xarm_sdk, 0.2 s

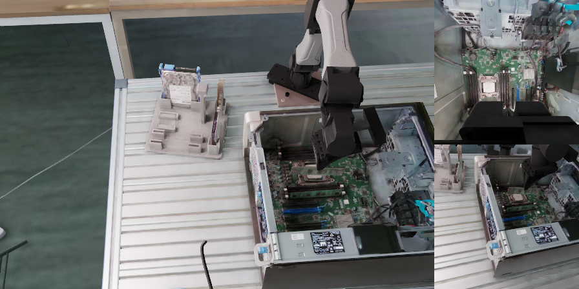R 346 191 147, -5 23 -97, 82 56 9, 0. Camera 1035 308 1119, -51 -30 -80, -50 86 0
arm.set_servo_cartesian([345.7, 190.8, 146.6, 174.9, -12.3, 125.5])
arm.set_gripper_position(3)

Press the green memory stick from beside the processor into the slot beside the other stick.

arm.set_servo_cartesian([341.7, 189.9, 113.6, 177.9, -12.6, 125.8])
arm.set_gripper_position(0)
